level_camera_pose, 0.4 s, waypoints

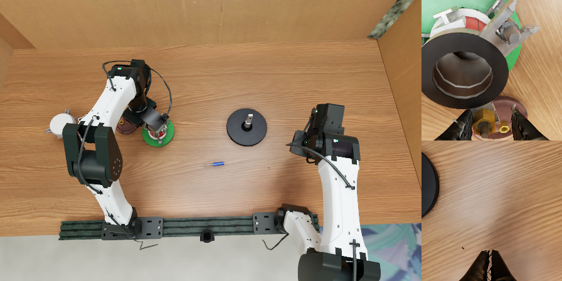R 278 733 228, 9 95 31, 95 1 -30, 0. L -250 813 345, -11 99 -9, -53 -14 -83, 33. Camera 907, -1 95 32, 100 1 0
R569683307509595531595501470000 L437703336489599491447486417033

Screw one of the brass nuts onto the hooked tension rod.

R569683307510595531595500469000 L438695339489599497447491415034
